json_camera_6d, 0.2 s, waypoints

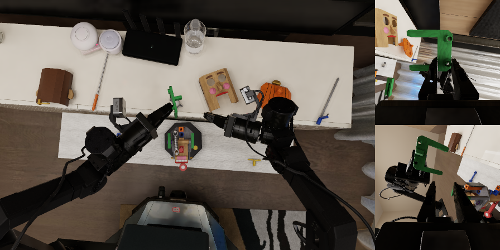R 57 -23 611, -94 -28 20, 23 -10 97, 27. L -41 -42 574, 73 -65 19, 5 -22 -97, 24. Camera 870, -1 -5 -100
{"right": {"position": [0.057, -0.023, 0.611], "rotation": [0.249, -0.955, -0.162, 0.235, -0.103, 0.967], "gripper": 0.027}, "left": {"position": [-0.041, -0.042, 0.574], "rotation": [-0.678, -0.724, 0.129, 0.054, -0.225, -0.973], "gripper": 0.024}}

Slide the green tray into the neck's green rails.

{"right": {"position": [0.041, -0.030, 0.581], "rotation": [0.292, -0.956, -0.020, 0.169, 0.031, 0.985], "gripper": 0.028}, "left": {"position": [-0.042, -0.027, 0.551], "rotation": [-0.658, -0.723, 0.209, -0.051, -0.234, -0.971], "gripper": 0.000}}
